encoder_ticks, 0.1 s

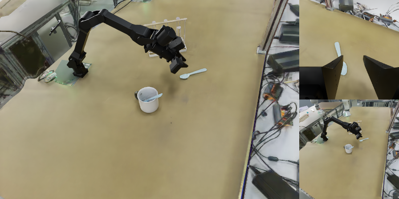R joints 8 125 98 -16 -15 -15, 575 130 127, 66 36 -65, 50 -87 2, 41. Camera 799 -608 766, -34 56 -76, 91 41 -10
2142,3471,3161,1871,1872,1877,41

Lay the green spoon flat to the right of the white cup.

2175,3598,3290,1834,1834,1838,48
